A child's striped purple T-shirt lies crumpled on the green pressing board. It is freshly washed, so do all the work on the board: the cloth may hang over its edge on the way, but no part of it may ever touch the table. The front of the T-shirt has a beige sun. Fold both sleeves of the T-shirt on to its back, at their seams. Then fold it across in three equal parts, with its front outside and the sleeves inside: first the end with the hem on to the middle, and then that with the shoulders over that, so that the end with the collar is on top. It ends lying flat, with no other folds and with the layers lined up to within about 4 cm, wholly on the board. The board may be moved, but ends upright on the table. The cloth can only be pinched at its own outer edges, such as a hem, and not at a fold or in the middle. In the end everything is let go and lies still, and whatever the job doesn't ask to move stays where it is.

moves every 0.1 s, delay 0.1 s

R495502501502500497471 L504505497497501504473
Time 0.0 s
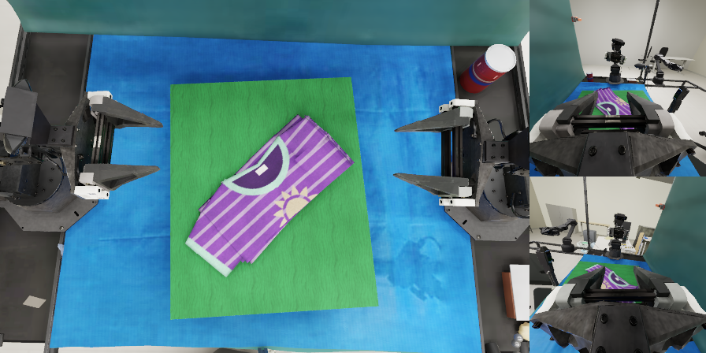C577 R549627288400499503503483598056 L464628289600500499499498400057

R491504501503500494471 L508510493494502508473
R485504502505500490484 L513515488490503514484
R481502503506501489500 L516514485488504516500
R479502504507501488500 L516515483487503517500
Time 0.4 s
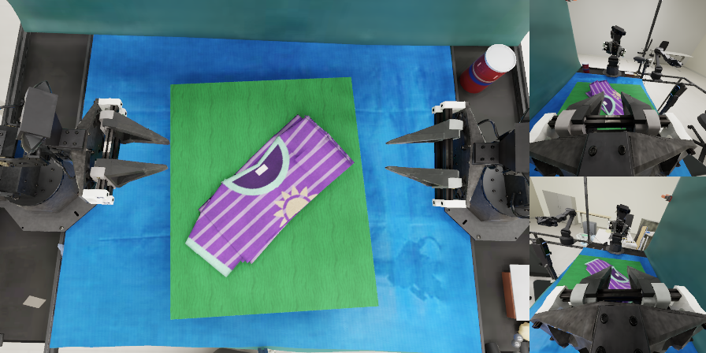C577 R546631288400509503501479598028 L466634287599512497498490401030

R479502504506500488500 L515516483486503518500
R479501504505500488500 L513516482486502518500
R480502504505500488500 L511516482487501518500
R481503505506499488500 L510516482488499518500
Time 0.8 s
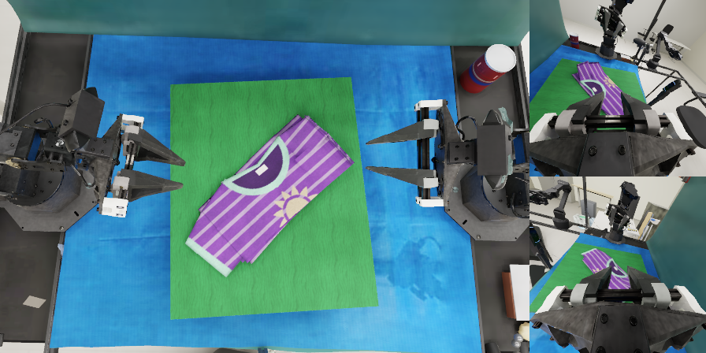C577 R539635289404526504496473596028 L471641281593535490499473404030

R481503505506499487500 L509517483490498519500
R481503505506499487500 L507517485493497519500
R482503506505499487500 L507516487494496519500
R482504507506499487500 L506516489495494519500
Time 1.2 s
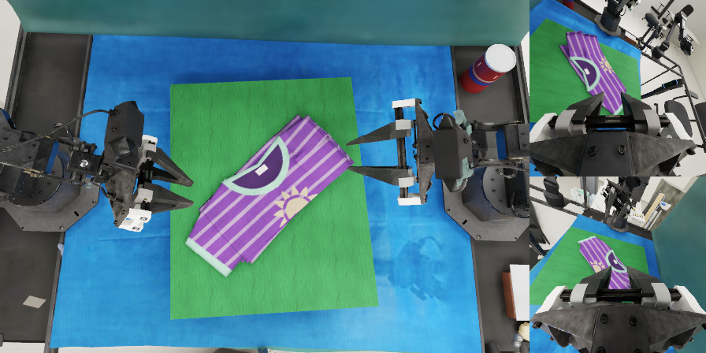C577 R534639290410544504489468594028 L473650275582556486512461409030

R482505508505499487500 L505517490496493518500
R483505509506499487500 L504517492498492518500
R484505510506499487500 L504515494499490518500
R485506511507499486500 L503514497501488517500
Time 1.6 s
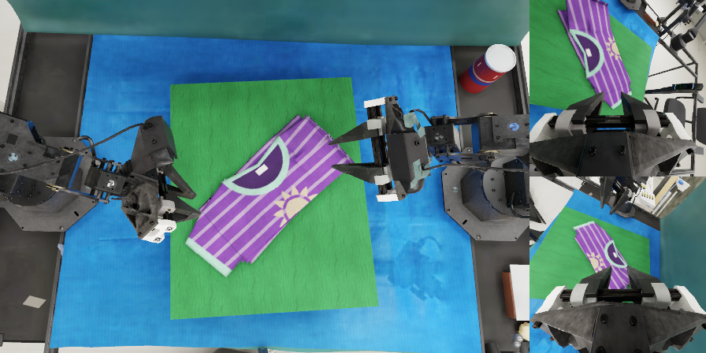C577 R528645292420560506480465592028 L474658272566575490532461413030

R485506512507499486500 L503513498503488516500
R486507514508499485500 L503512500506487515500
R486507515508499485500 L503511502508486514500
R488508516508499484500 L503508503511486512500
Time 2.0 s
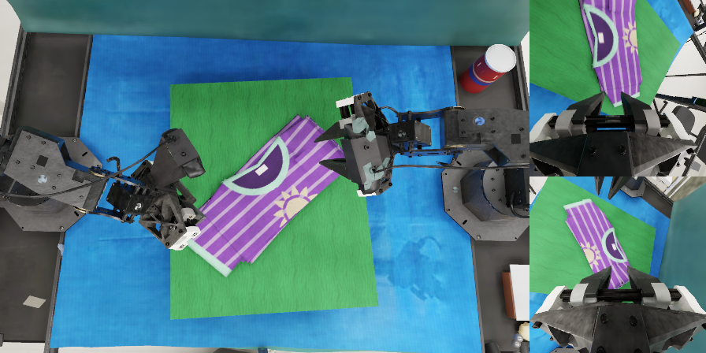C577 R525650295432573509472464589028 L474665272550586501551471419030

R489507517508498484500 L504505504512486511500
R490506518508498484500 L505503505515487509500
R491506519508498484500 L505501506517487508500
R492507519508497483500 L506497505519489506500
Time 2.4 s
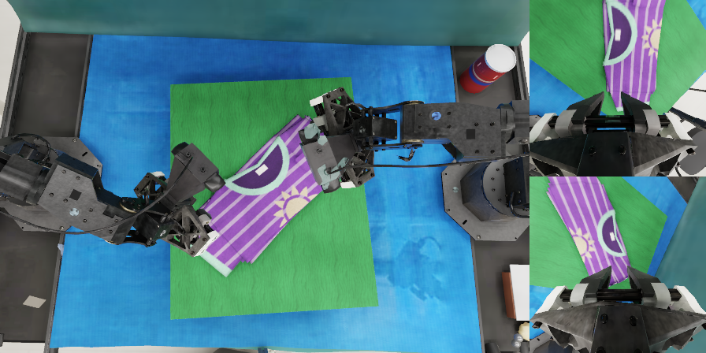C577 R522658300453587515460464584028 L474670273531592524570495429030

R494505518508497484500 L506494505518490504500
R495499514506498490500 L505493504513493502500
R496497512505498493500 L505491503512495500500
R496495511504498493500 L506489502512496499500
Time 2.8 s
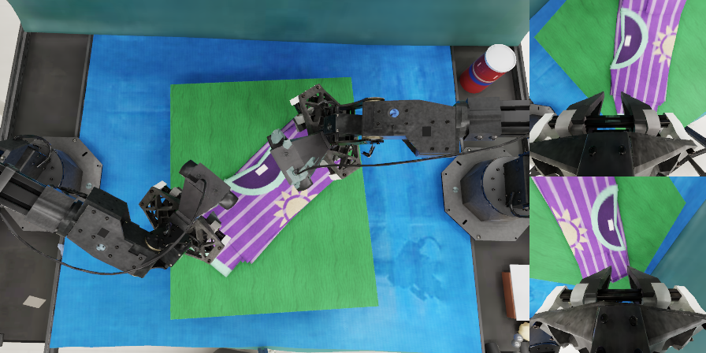C577 R521663305471594520450467580028 L475671274521587544577513437030

R497496511504499493500 L505490502511497499500
R497495510504499494500 L505490501510497499500
R497492509503499497500 L504491501507497499500
R497492508503498498500 L504490501507498498500
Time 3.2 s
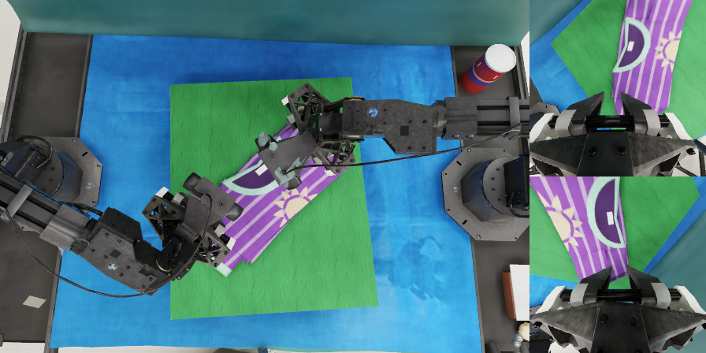C577 R521665308481595523445470578028 L476671275517581555579522443030

R496492509503498497500 L505489501508498498500
R497494509503498495500 L505489501508498498500
R497492508502499497500 L504489501507498498500
R498490506 L503490501504498497500
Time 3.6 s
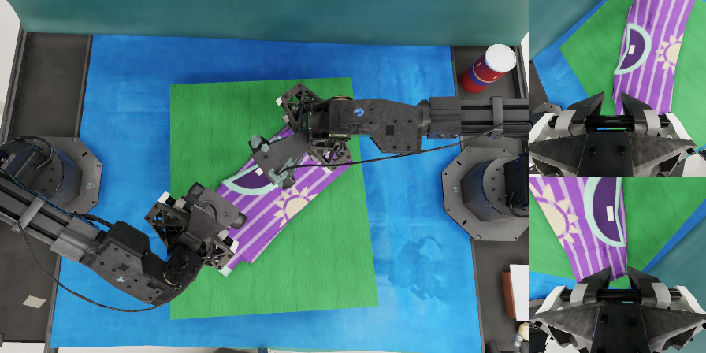C577 R520667310488596525441473576028 L477671275515577562580528446030

R497488505 L503490500502499497500
R497488504501500503500 L503491500
R497488503501500503500 L503491501
R497487504501500503500 L502491500
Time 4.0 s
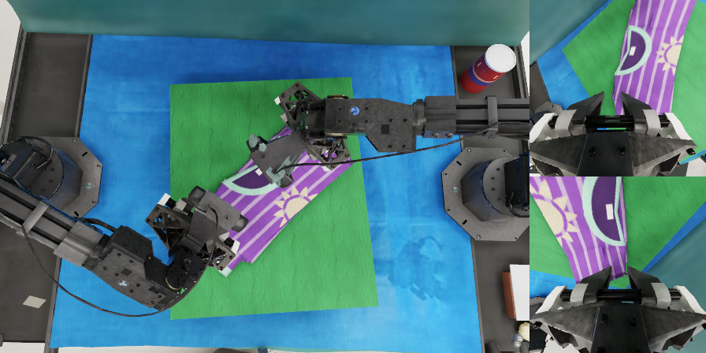C577 R520667310489596525440474576028 L477670275515575564580529448030

R499490502 L502492500
R499491501 L502494500
R499492500 L501495500
R499494500 L500497500
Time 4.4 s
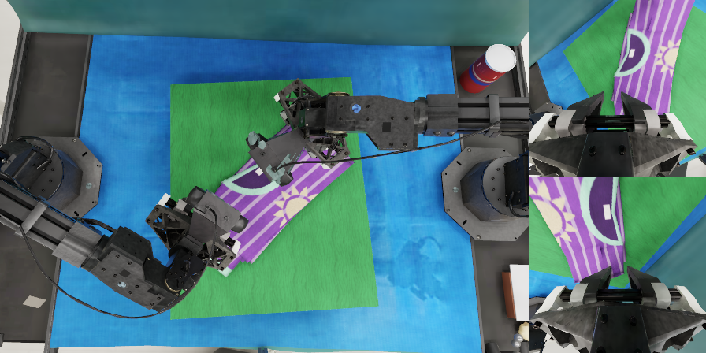C577 R520666311488596526441472576028 L478669275516574565581528448030

R500497500
hold
hold
hold
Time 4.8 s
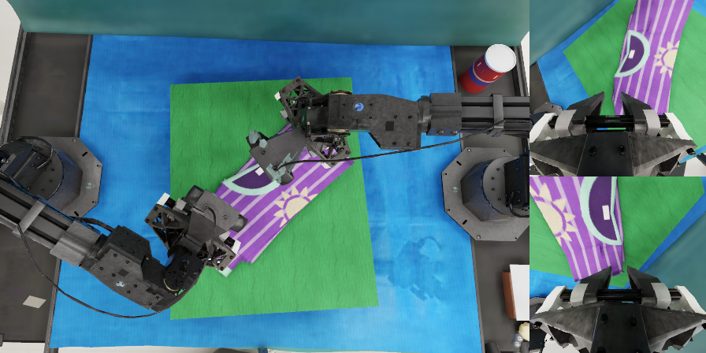C577 R520664311487596526441472575028 L478668275516574565581527448030

hold
R500504502498500500500 L500504502
R499509504497500500500 L501507504
R497517507494501500500 L501515508
R497522508493501499500 L500521510
R499522506494501498500 L499519511
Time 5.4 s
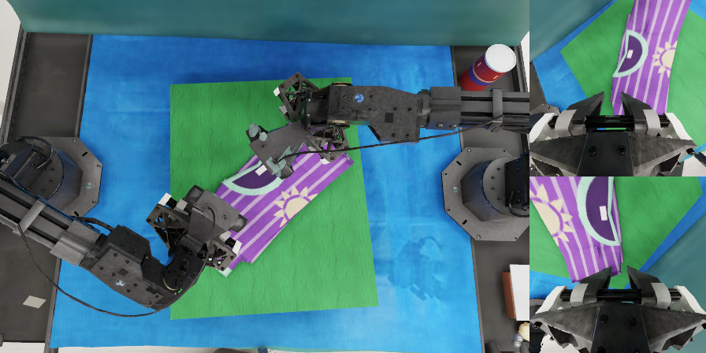C577 R519666313485596522441473576028 L478670275519575564581525447030

R500522504496501498500 L499519511
R499522501498500498500 L498520510501499503500
R500522500499500497500 L498519510
R502522500499499496500 L498518509501499503500
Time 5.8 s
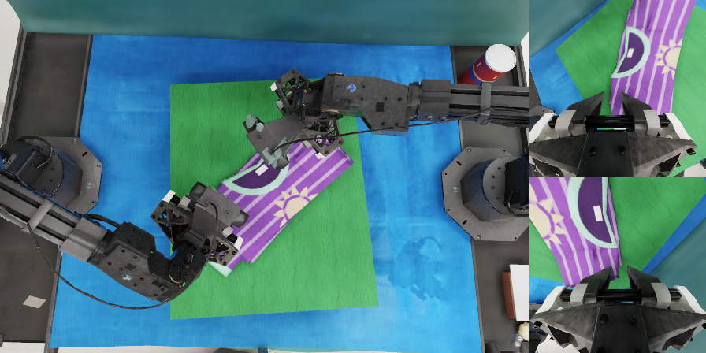C577 R517669315485597519442475578028 L479674277519575563581525447030

R503521500498500496500 L498515509501499503500
R504521500499500497500 L498515509501499503500
R504520500499500497500 L498515509
R504521499499500497500 L497515508
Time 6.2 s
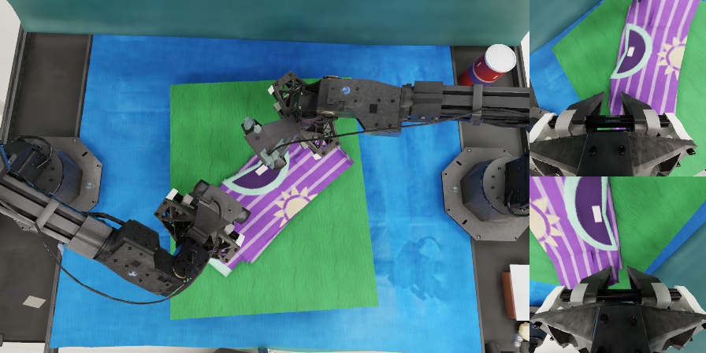C577 R517672315485597519442476578028 L479677278518575563581525447030

R504519499499500496500 L497513508
R505516499499500497471 L497510507502499502470
R505514499499500497471 L497509506502499502470
R505512499499501497485 L497509506501499503484
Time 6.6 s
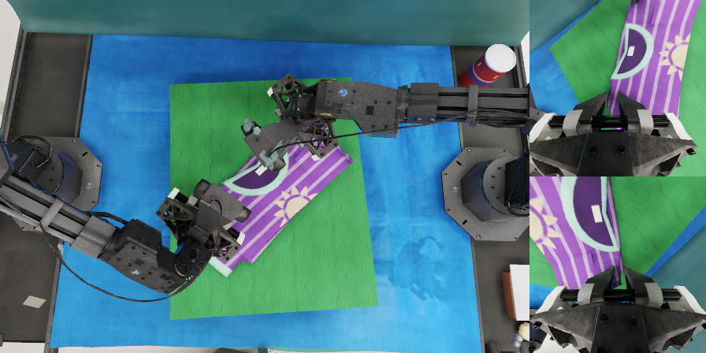C577 R516674315485597519442476578013 L480678279519575563581525447008

R505512499499501497489 L497508505
R505512499499500497489 L496508505501500503500
R504509499499500497489 L497506504
R503508499 L498504503
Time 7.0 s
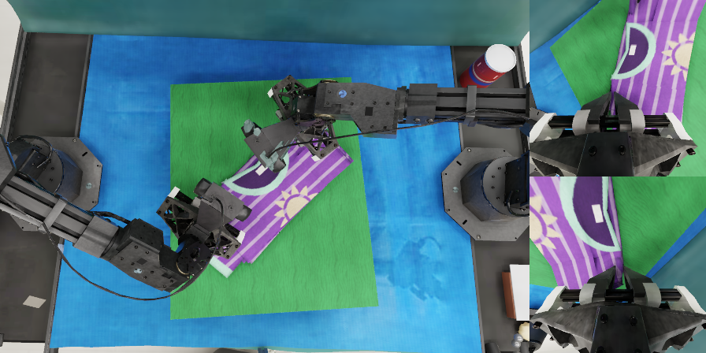C577 R517675315485597518441476578011 L479680279517575564581526448000

R503508499 L499502501
R502505500
R502504500
R502504499
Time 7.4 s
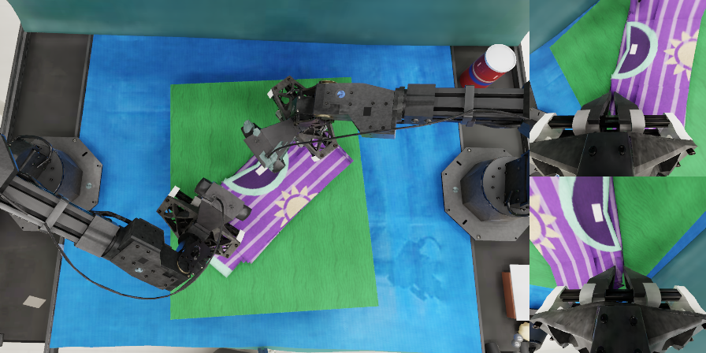C577 R517676315486597518441477578011 L479680280517575564581527448000

R502503500
R502503500
R502504499
R502503500
R502503500
R502503500
R501503500
R502503500
R502503500 L500500500500500500529
R502503500 L500500500500500500529
R501503500 L499501500500500500521
R501503500 L499502499499499500507
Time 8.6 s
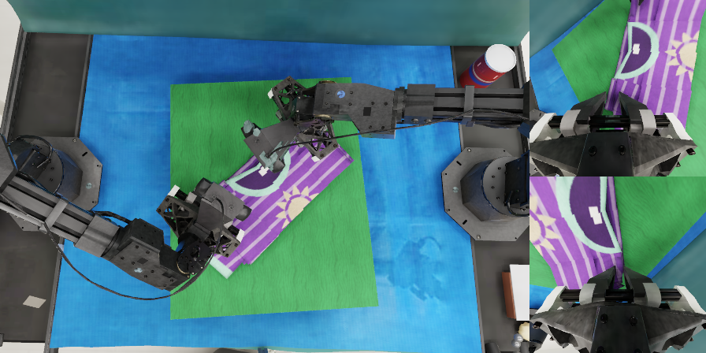C577 R517676315486597518441477578011 L479680280517574565581528448021

R502503501 L499502499499499500505
R502503500 L499502499499499500505
R502503500 L499502499499499500505
R501503500 L499505499
R501502500 L499508498
R501502501 L499510499
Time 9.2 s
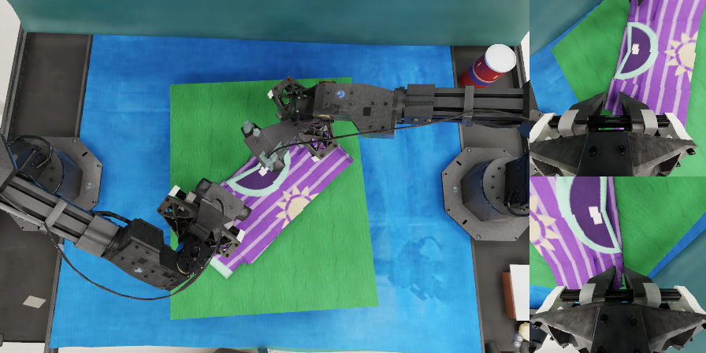C577 R517676315486597518441477578011 L479680280517574565581527447025

R502503500 L500509499499500501475
R501503500 L500508498499500501475
R501502500 L498507500499499502486
R501502501 L496506502
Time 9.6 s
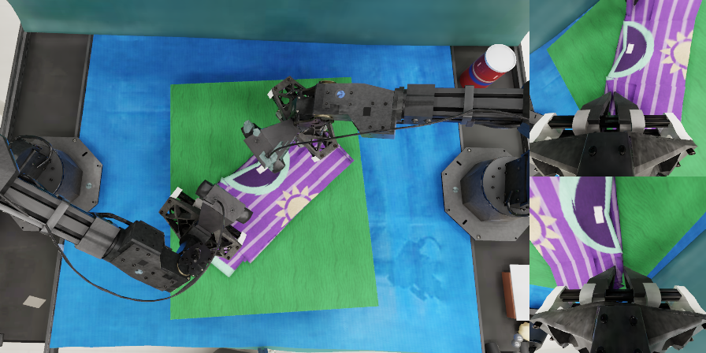C577 R517676315486597518441478578011 L480681279520574564580526446000

R502503500 L496506502500498502500
R502503500 L496506502
R501502500 L496506501499498502500
R501502500 L496506501
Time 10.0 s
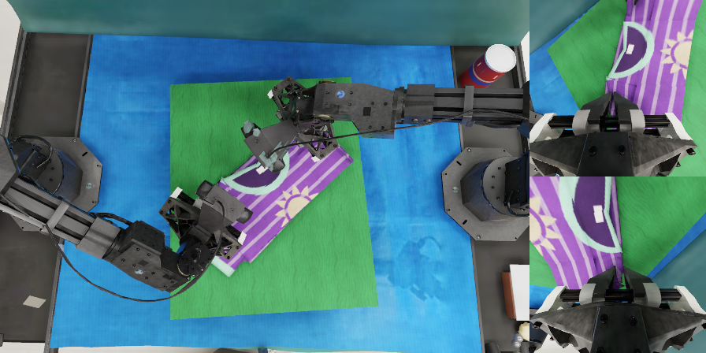C577 R517676315486597518441478578011 L480681279519574564580526446000

R501502500 L496506501499498502500
R502503500 L496506502499498502500
R502503500 L496506502
R501502500 L496506502
R502502501 L496506502
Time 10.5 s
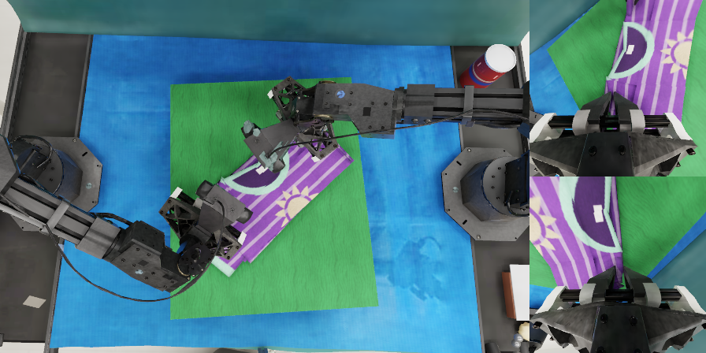C577 R517676315486597518441478578011 L480681279519574564580526446000

R501502500 L496506501499497502500
R501502500 L496506502
L496506502
L496506502
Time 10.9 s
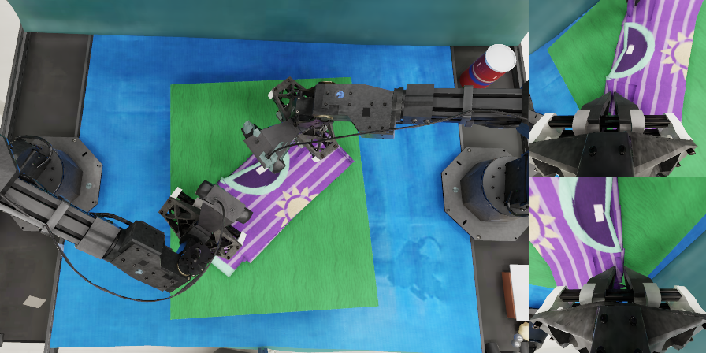C577 R517677315487598518441478578011 L480681279519574564580526446000

L496506501
L496506501
L496501501
L496495501
L496489498499498500529
L496483495498498498529
L498480491497499496521
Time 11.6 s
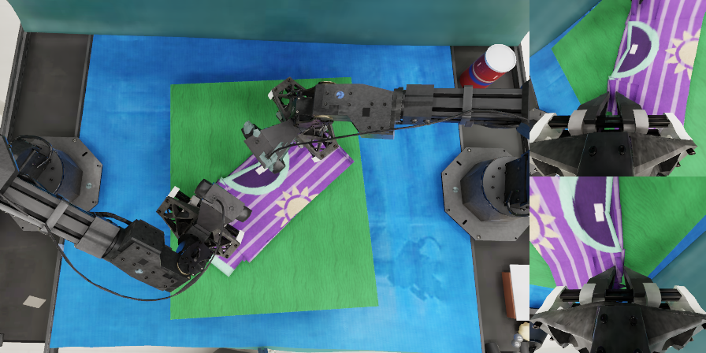C577 R517677315487598518441478578011 L479680280516574565581528448016

L499481488496500495505
L502484490497501495500
L503488493498501496500
L504490496499500496500
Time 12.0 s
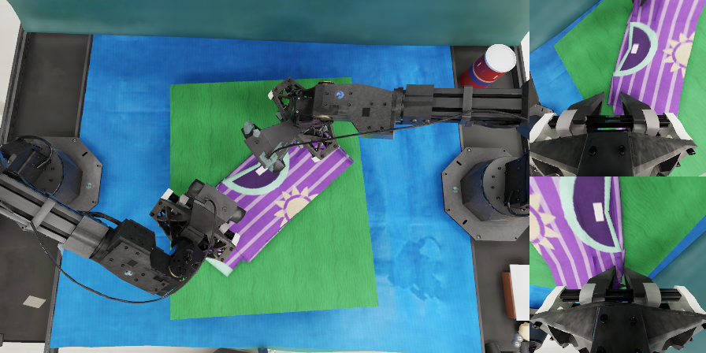C577 R517677315487598518441478578011 L477677278517576563581525448028

L504490496499500496500
L504491496499500497500
L504490496499500496500
L504492497499500497500
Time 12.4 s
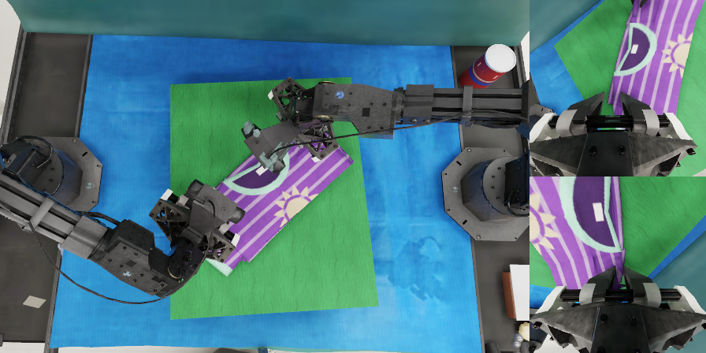C577 R517677315487598518441478578011 L477676277518576563582524448028

L502495498
L502497499
hold
hold
